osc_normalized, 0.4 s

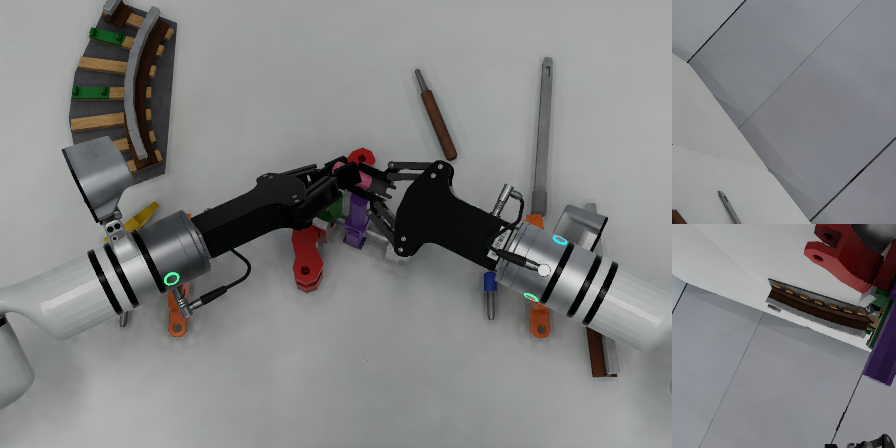R 388 -14 162, 50 86 -9, -79 42 -44, 14. L 390 7 176, 48 -87 -9, -60 -40 70, 13. Camera 110 14 790, 35 0 -93, 0 -100 0

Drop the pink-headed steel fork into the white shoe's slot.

[0.000, 0.000, 0.000, 0.000, 0.000, 0.000, -0.13, 0.000, 0.000, 0.000, 0.000, 0.000, 0.000, 1.00]
